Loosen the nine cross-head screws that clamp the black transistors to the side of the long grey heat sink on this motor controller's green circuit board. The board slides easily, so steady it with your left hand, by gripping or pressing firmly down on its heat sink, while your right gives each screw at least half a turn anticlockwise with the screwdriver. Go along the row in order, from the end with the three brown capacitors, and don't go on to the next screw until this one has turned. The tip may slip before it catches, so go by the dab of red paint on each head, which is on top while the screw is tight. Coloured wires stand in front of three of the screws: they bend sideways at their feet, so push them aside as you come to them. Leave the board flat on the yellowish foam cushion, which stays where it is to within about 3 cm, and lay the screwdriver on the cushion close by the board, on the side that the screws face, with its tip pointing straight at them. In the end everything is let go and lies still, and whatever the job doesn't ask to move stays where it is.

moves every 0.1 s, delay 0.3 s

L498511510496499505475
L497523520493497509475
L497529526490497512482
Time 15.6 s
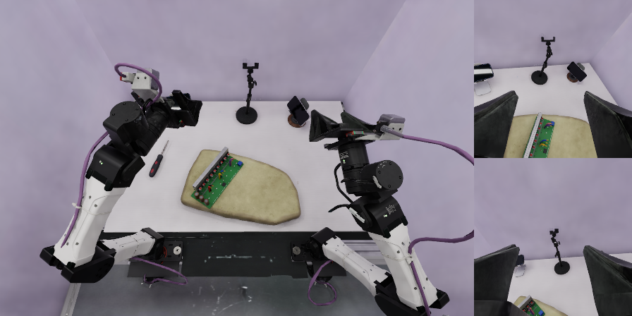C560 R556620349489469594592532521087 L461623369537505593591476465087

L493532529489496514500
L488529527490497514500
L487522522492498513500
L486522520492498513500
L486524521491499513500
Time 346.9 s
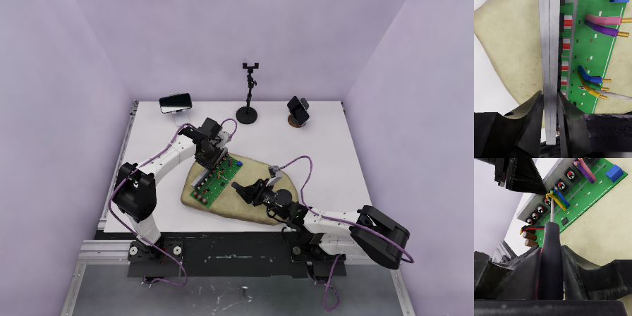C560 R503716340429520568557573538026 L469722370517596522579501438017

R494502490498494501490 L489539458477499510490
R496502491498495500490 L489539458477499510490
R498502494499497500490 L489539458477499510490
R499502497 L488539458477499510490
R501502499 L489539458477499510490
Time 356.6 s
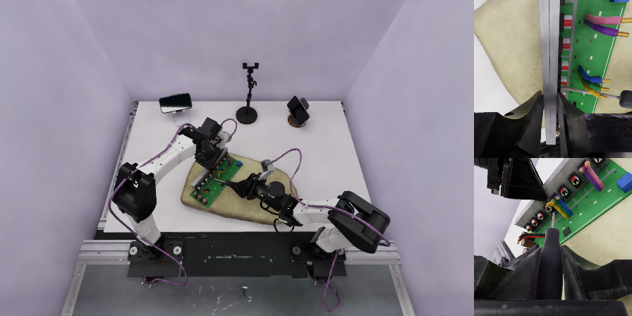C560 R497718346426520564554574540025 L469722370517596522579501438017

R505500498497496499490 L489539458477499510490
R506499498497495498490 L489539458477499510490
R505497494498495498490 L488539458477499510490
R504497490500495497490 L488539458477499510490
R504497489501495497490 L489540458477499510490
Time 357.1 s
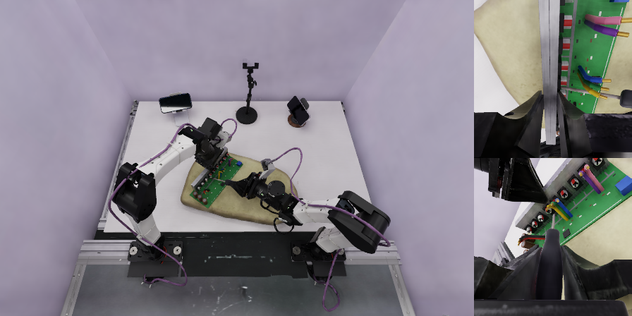C560 R497717347426519564554574540025 L469722370517596522579501438017

R506502490502496494490 L489540458477499510490
R510516490502497489490 L489539458477499510490
R512525489502497485490 L489539459477499509490
R513530490501498483490 L489539459477499509490
R513536488500498482490 L489539458477499510490
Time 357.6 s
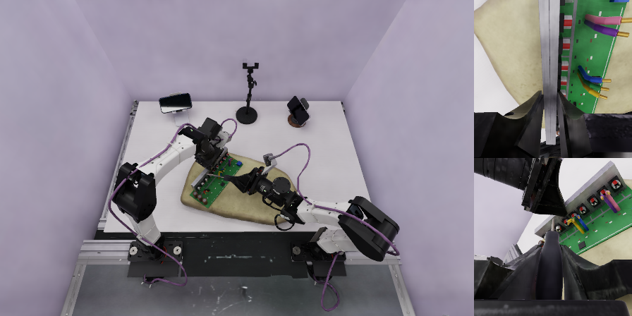C560 R497706347422507562546574550025 L469722370517596522579501438017

R513542486498499482490 L489539458477499510490
R513548484496499481490 L489539458477499509490
R515551484496500480490 L489539458477499510490
R515553482495500479490 L489539459477499509490
R516558482494501478490 L489540458477499510490
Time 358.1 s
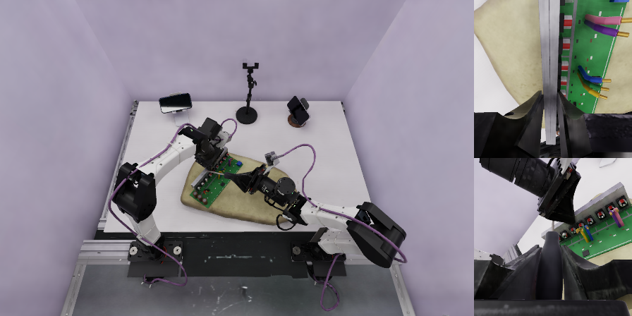C560 R497700346421500561546567559025 L469722370517596522579501438017

R517562482494501477490 L489539458477499510490
R518565483493502477490 L489539458477499510490
R518566484493502477490 L489539459477499510490
R516564487506500468490 L489539458477499510490
R514563490520498459490 L489539458477499510490
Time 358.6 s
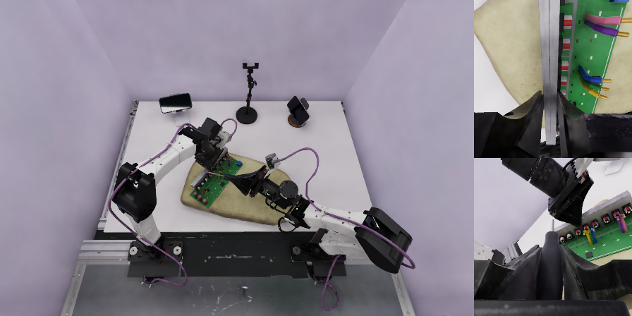C560 R498698342419497559546561565024 L469722370517596522579501438017

R514563491532497451490 L488539458477499510490
R514562493538496448490 L488539458477499510490
R515560494542496446490 L489539458477499510490
R516558496544496446490 L489539458477499510490
R515556497537497450490 L489539458477499510490
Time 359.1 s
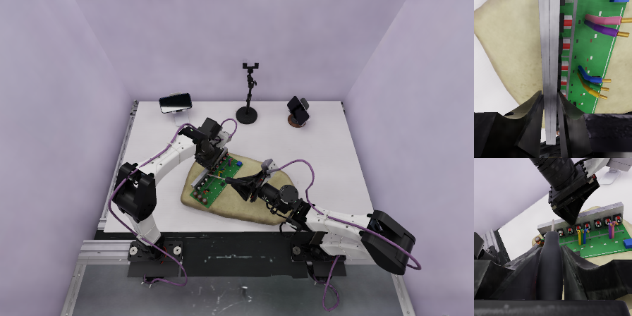C560 R498699340417498556554526580024 L469722370517596522579501438017

R515555497530498455490 L488539458477499510490
R516554499498503476490 L489539458477499509490
R516553499469507497490 L489539458477499510490
R516553499445510513490 L489539458477499510490
R515552499432512523490 L489539459477499510490
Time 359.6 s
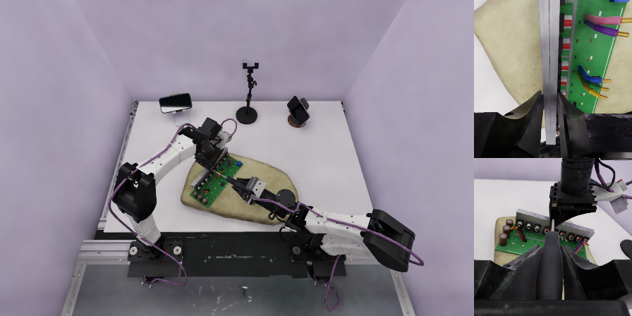C560 R498700340415499553550469580024 L469722370517596522579501438017

R514551497426512529490 L489539458477499510490
R512551494422512532490 L489539458477499509490
R510553494433510525490 L488539458477499510490
R508556495444507516490 L489539458477499510490
R507560496460504504490 L489539458477499510490
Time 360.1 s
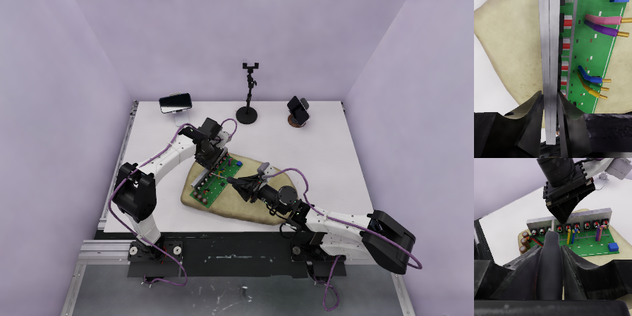C560 R499700341420499560555540574024 L469722370517596522579501438017

R507560497471503495490 L489539458477499510490
R508557495480501490490 L489539458477499510490
R508555495484501488490 L489539458477499510490
R508553495487501487490 L489539458477499510490
R508553496488501486490 L489539458477499509490
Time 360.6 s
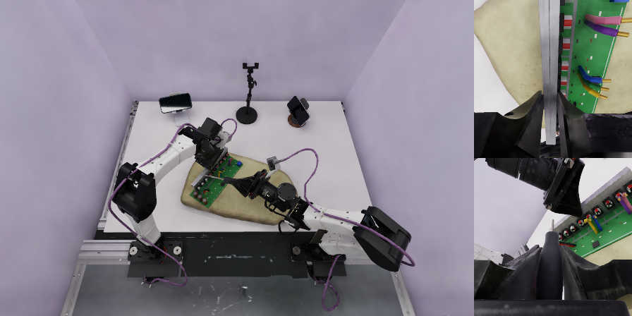C560 R497701341421502562541576550024 L469722370517596522579501438017

R508552496489501485490 L488539458477499510490
R508551497489501485490 L489539458477499510490
R508551497489501485490 L489539459477499510490
R507550497489501485490 L489539458477499510490
R507549497490501486490 L489539458477499510490
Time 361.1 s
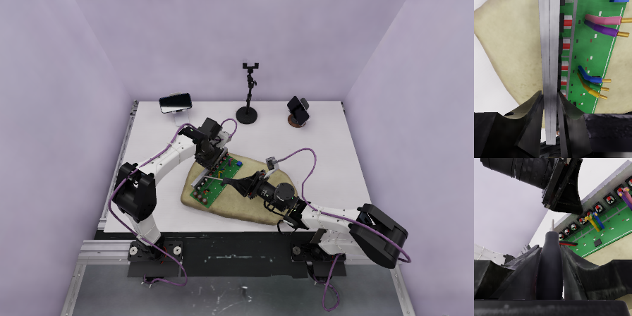C560 R496702341421502562540578549024 L469722370517596522579501438017

R507547498490501486490 L488539458477499510490
R506546498490501486490 L489539458477499510490
R506545498490501486490 L488539458477499510490
R506544498490501487490 L489539458477499510490
R506546498490501486490 L489539458477499510490
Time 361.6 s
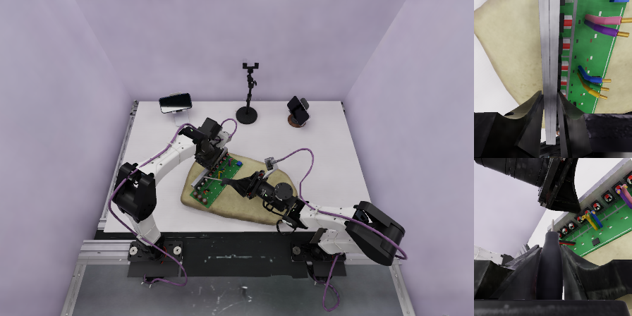C560 R496704342421504561541578548024 L469722370517596522579501438017

R507546497490501486490 L489539458477499510490
R506546498490501486490 L488539458477499510490
R506545497490501486490 L488539458477499510490
R506546498490501486490 L489539458477499509490
R506546497490501486490 L489539458477499510490
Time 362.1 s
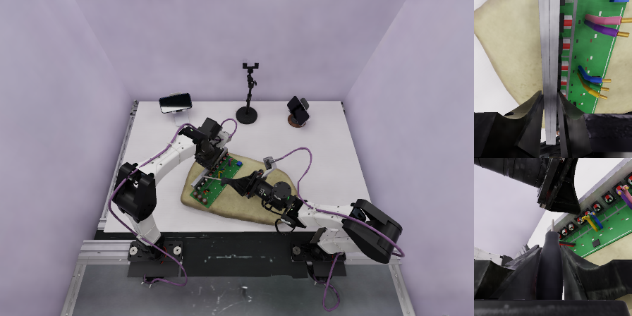C560 R495704343421504561541578548024 L469722370517596522579501438017

R506546498490501486490 L489539458477499509490
R506546498490501486490 L489539458477499510490
R505546498491501486490 L489539458477499510490
R506545497491501487490 L489539459477499510490
R507545496490501486490 L489539458477499510490
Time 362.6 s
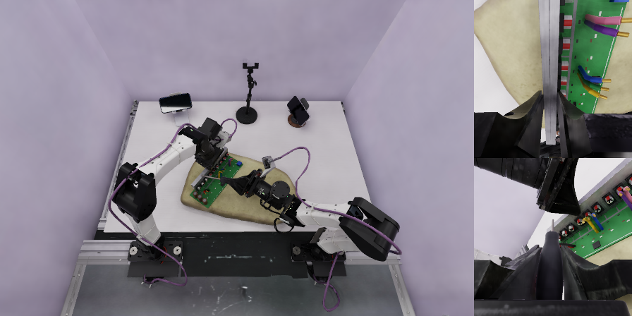C560 R494704343421504561541578548024 L469722370517596522579501438017

R509544496490501487490 L489539458477499510490
R509544496490501486490 L488539458477499510490
R509545496490501486490 L489539458477499510490
R509545495490501486490 L489539458477499510490
R509545495490501486490 L489539458477499510490
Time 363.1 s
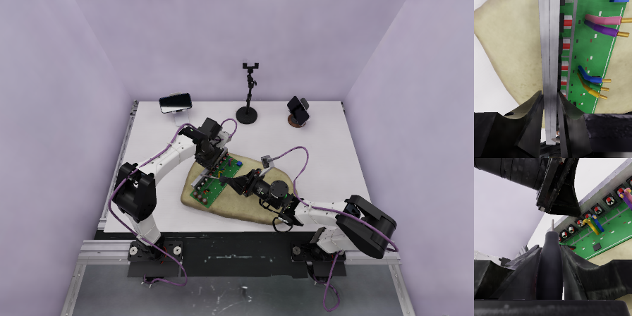C560 R493704344421503561541578548024 L469722370517596522579501438017

R509543495490501487490 L489539458477499510490
R509539495491501488490 L488539458477499510490
R507532495493500490490 L488539458477499510490
R507529496494500490490 L488539458477499510490
R506528496494500490490 L489539458477499510490
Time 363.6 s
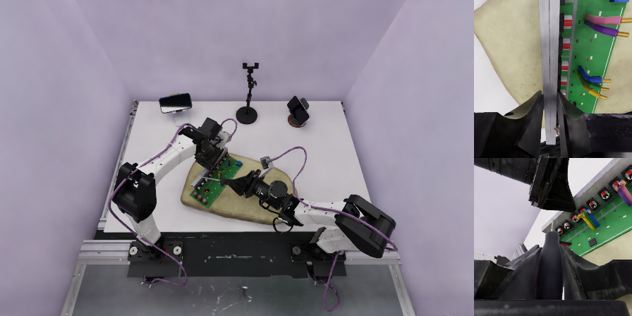C560 R493708344421508561543578545024 L469722370517596522579501438017

R506527497495501491490 L489539458477499510490
R506524498495501491490 L489539458477499510490
R505523499495501492490 L489539458477499510490
R505521500496501492490 L489539458477499510490
R500500500500500500490 L488539458477499510490
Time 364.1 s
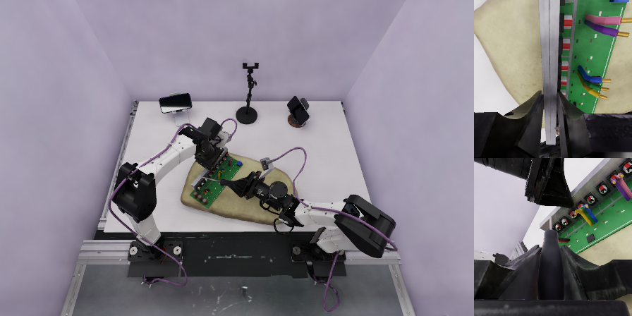C560 R494709343421509561544578545024 L469722370517596522579500438017

L488539458477499510490
L489539458477499510490
L489539458477499510490
R499498499504500497490 L489539458477499510490
R497495498508499494490 L488539458477499510490
R496493498511499491490 L489539458477499510490
R496491499514499490490 L489539458477499510490
R494490499515500489490 L489539458477499510490
R494488499516499489490 L488539458477499510490
R493487499516500489490 L488539458477499510490
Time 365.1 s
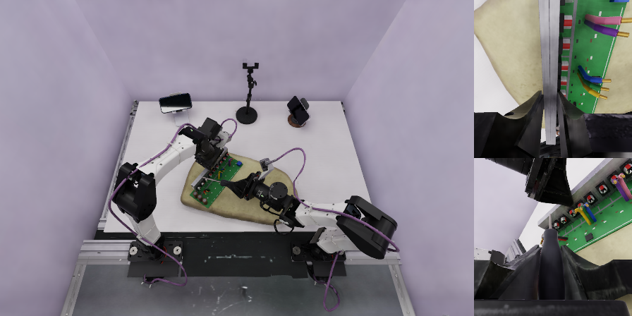C560 R494709342421510560547572550025 L469722370517596522579500438017

R493486500516499489490 L489539458477499510490
R492486500516500490490 L489539458477499510490
R492485500517499490490 L489539458477499510490
R492484499518500490490 L488539458477499510490
R493483501516500491490 L489539458477499510490
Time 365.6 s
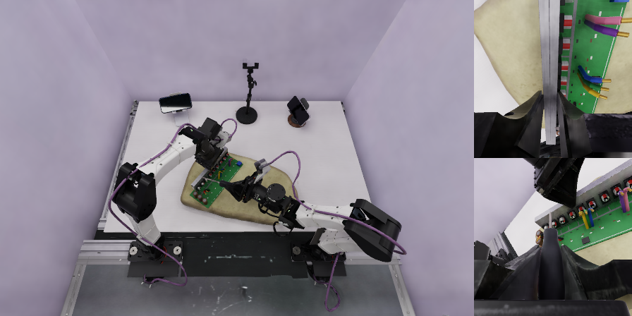C560 R493708340421511560555556562025 L469722370517596522579500438017

R493481501518500491490 L489539458477499510490
R492480501520500491490 L489539458477499510490
R493481502516501494490 L489539458477499510490
R493480502517501494490 L489539458477499510490
R492477502519501494490 L489539458477499510490
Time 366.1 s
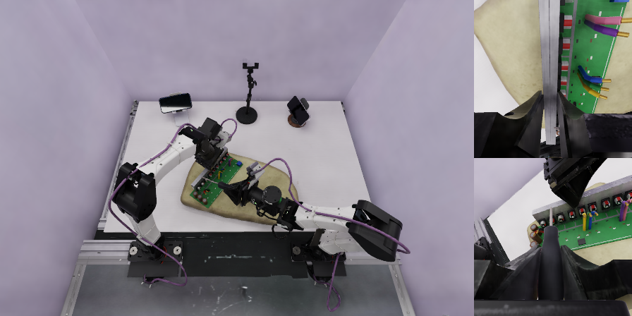C560 R491708338420514558559535573025 L469722370517596522579500438017

R492475504516501497490 L488539458477499510490
R491475503518501496490 L489539458477499510490
R490475501519500496490 L489539458477499510490
R490475502516501498490 L489539458477499510490
R491478503511501501490 L488539458477499510490
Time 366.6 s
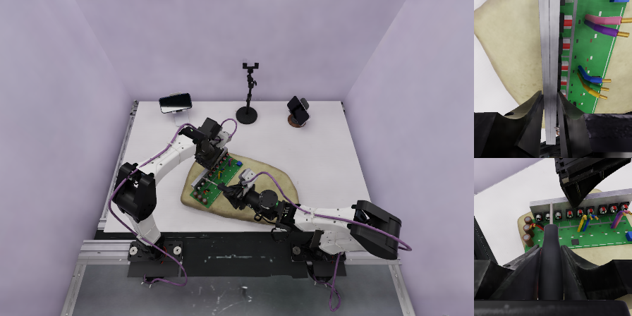C560 R490709336421516558560513579024 L469722370517596522579500438017

R492481504506501504490 L488539458477499510490
R492481505503501505490 L489539458477499510490
R493484504502502506490 L489539458477499510490
R494487504501502505490 L489539458477499510490
R494487504501502505490 L489539458477499510490
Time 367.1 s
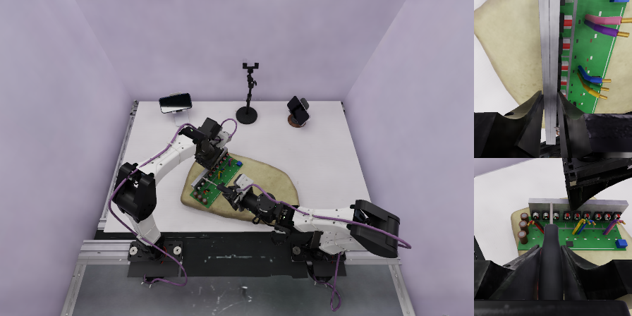C560 R490709336421516559560499580024 L469722370517596522579500438017

R494487504501502505490 L488539458477499510490
R494487504501502505490 L488539458477499510490
R494487504501502506490 L488539458477499510490
R494487504500502506490 L489539458477499509490
R495487504500502506490 L489539459477499510490
R495486503500501505490 L489539459477499510490
R495486503500501505490 L489539459477499510490
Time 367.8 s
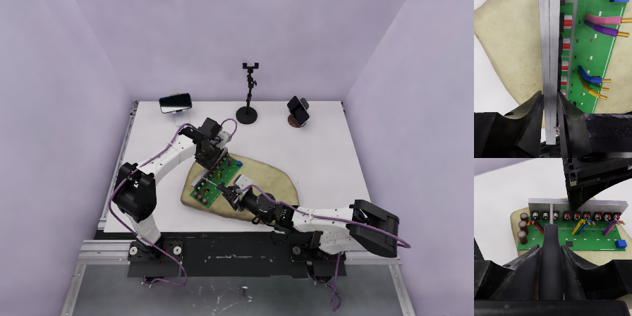C560 R490709336421516560560498580024 L469722370517596522579500438017

R495487503500501505490 L488539458477499510490
R495487502501501505490 L488539458477499510490
R496487501501500505490 L488539458477499510490
R497488500501500505490 L489539458477499510490
R497488500501499505490 L488539458477499510490
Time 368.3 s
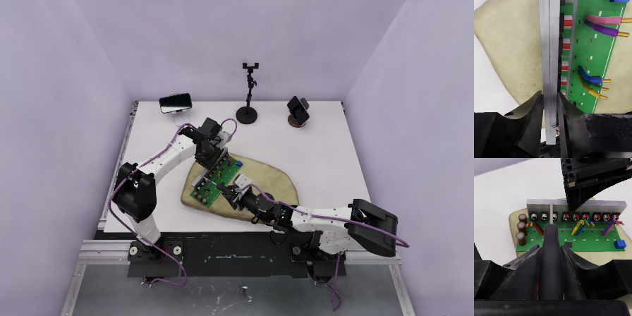C560 R489709337422516561561498579024 L469722370517596522579500438017

R497488500501499505490 L488539458477499510490
R497488499501499504490 L488539458477499510490
R496488499502499504490 L489539458477499510490
R497488499502499504490 L489539458477499510490
R497489499502499504490 L489539458477499510490
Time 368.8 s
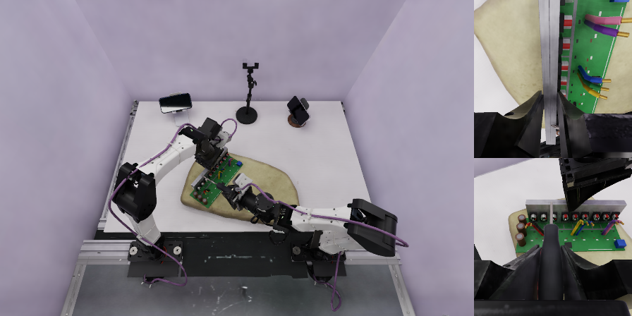C560 R489709337423516561562499579024 L469722370517596522579500438017

R497490499501499504490 L489539458477499510490
R497490499501499503490 L489539458477499510490
R498492499501499503490 L488539458477499510490
R498494499 L488539458477499510490
R499497498 L488539458477499510490
R500499498 L489539459477499510490
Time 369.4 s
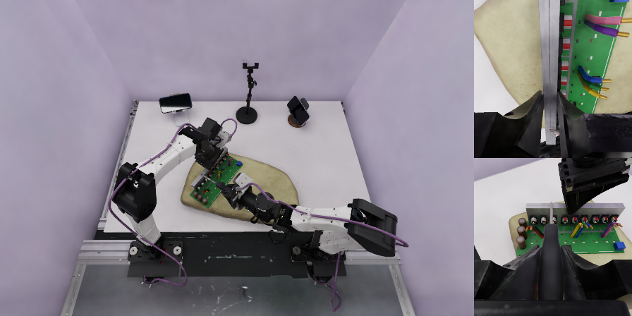C560 R489707337422514561562500578024 L469722370517596522579500438017

L489539459477499510490
R500501498 L489539458477499510490
R500502498 L488539458477499510490
R500503499 L488539458477499510490
R501503499 L488539458477499510490
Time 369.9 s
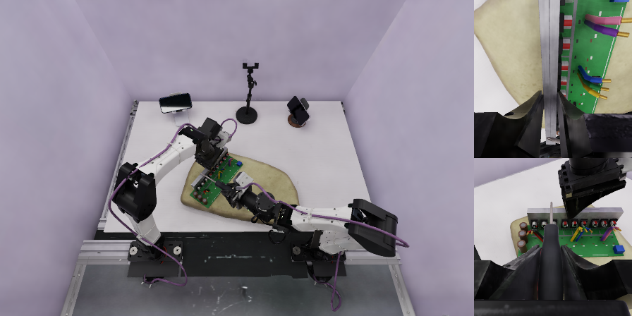C560 R489706337422512562562500578024 L469722370517596522579500438017

R508503494499499499490 L488539458477499510490
R514502490499498498490 L489539458477499510490
R520504486498498498490 L489539458477499510490
R524511484497498495490 L488539458477499510490
R524526491499498491490 L488539458477499510490
R523538498501497488490 L489539458477499510490
R519546508504497486490 L489539459477499510490
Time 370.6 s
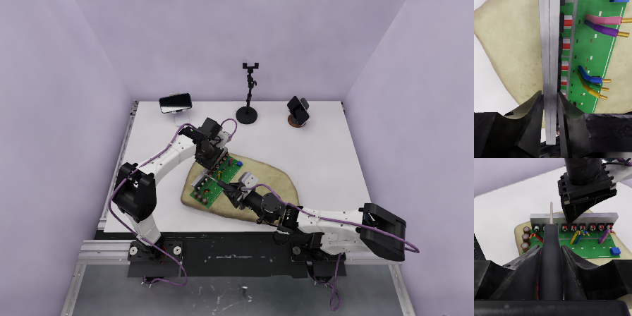C560 R492700335421506561561503579024 L469722370517596522579500438017

R516544514506497486490 L489539458477499510490
R513533516508497489490 L488539458477499510490
R507523511507497492490 L488539458477499510490
R502517510504498496490 L489539458477499510490
R498514512501499498490 L489539458477499510490
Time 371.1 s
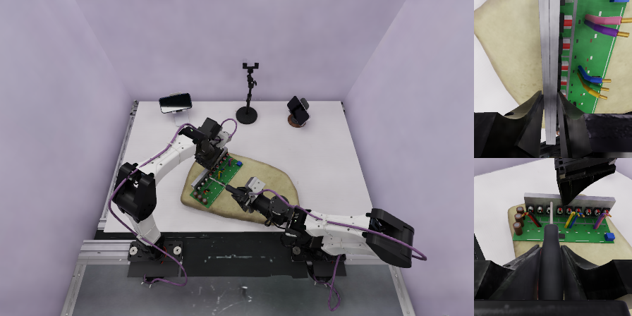C560 R499710336420513559559494581024 L469722370517596522579500438017

R498515514498500499490 L488539458477499510490
R499513512 L488539458477499510490
R498507509487504508490 L489539458477499510490
R497504507476507517490 L489539458477499510490
R497503508465511524490 L489539458477499510490
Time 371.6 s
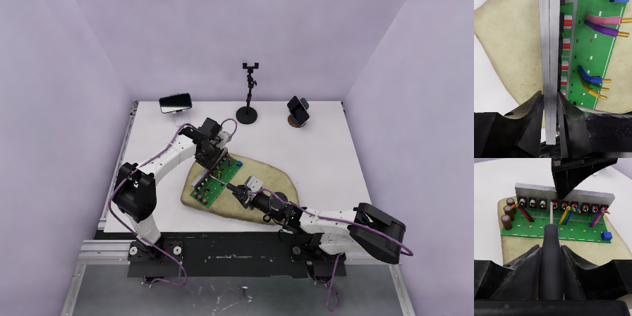C560 R499714340420514558557492582024 L469722370517596522579500438017

R497504509460513528490 L488539458477499510490
R496503509457514530490 L489539458477499510490
R496503509456515530490 L489539458477499510490
R495503512463514525490 L489539458477499510490
R494503514470512520490 L488539458477499510490
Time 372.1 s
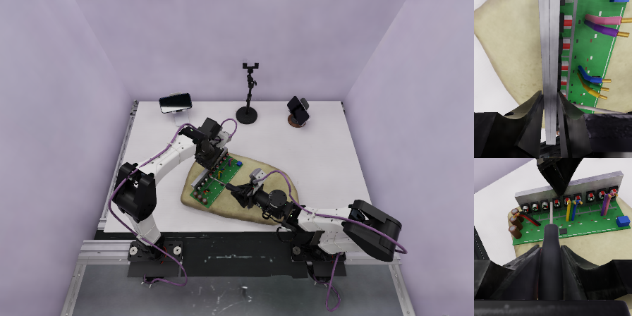C560 R497716339421515560561534572024 L469722370517596522579500438017

R495507514478510513490 L488539458477499510490
R497507513484508509490 L489539458477499510490
R499505512491506505490 L489539459477499510490
R501504510494505503490 L489539458477499509490
R501504510496505501490 L489539458477499509490
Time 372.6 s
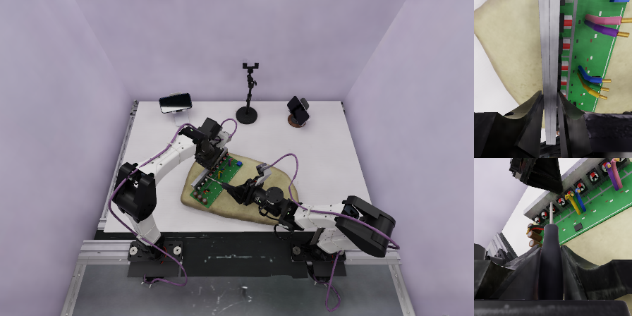C560 R494715340424517562555569548024 L469722370517596522579501438017

R503503508497504501490 L489539458477499509490
R505503506498504500490 L489540458477499510490
R506503505498504500490 L489540458477499509490
R500500500500500500490 L489539458477499509490
L489540458477499509490
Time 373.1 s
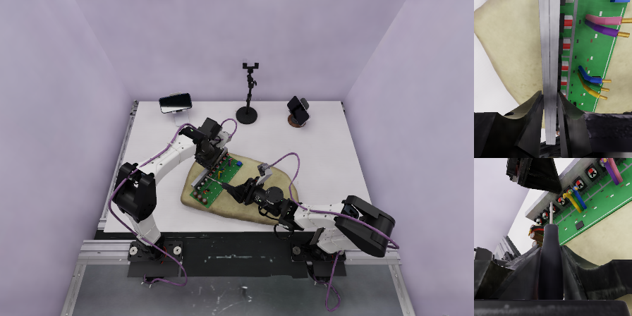C560 R494716340424518563553572544024 L469722370517596522579501438017

L489540458476499510490
R501500502 L489540458476499509490
R502500503 L489540458477499509490
R501500502 L489539458477499509490
R501500502 L489539458477499509490
L489540458476499510490
L489539458477499509490
L489540458477499509490
L489539458477499509490
L489540458476499510490
R501499498500502500490 L489540458476499510490
R502499495500503499490 L489539458477499509490
R504498495500504499490 L489539457477499509490
R506499495501503498490 L489539457477499509490
R509504495501502497490 L489540458476499510490
R511510494500502494490 L489540458476499510490
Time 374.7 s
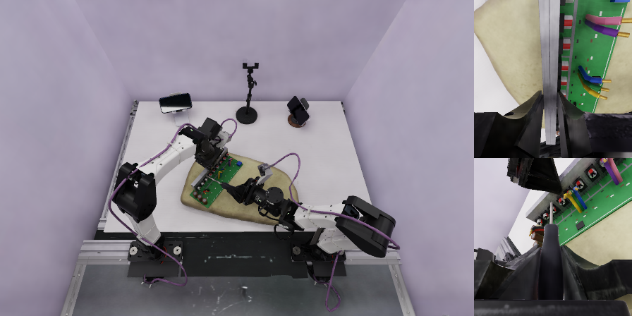C560 R494714339425516564553573544024 L469722370517596522579501438017

R512514493500501493490 L489540458477499509490
R513516494502500491490 L489539457477499509490
R514519496504500489490 L489539458477499509490
R515520497505500487490 L489540458476499510490
R515520497505500487490 L489540458476499510490
